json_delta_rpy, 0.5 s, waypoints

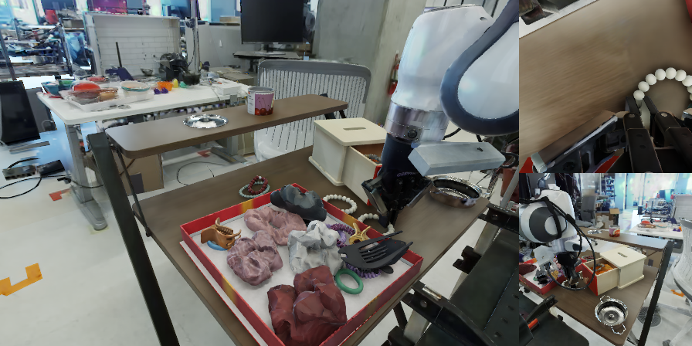R 488 -49 13, 0 0 -100, 34 94 0, 10. Camera 278 428 336, 69 -55 -46, -61 -79 4

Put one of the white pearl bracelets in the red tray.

{"arm": {"position": {"x": -0.3, "y": 0.2, "z": 47.7}, "rotation": {"roll": 0.0, "pitch": 0.4, "yaw": 0.0}, "grip": 0.01}}
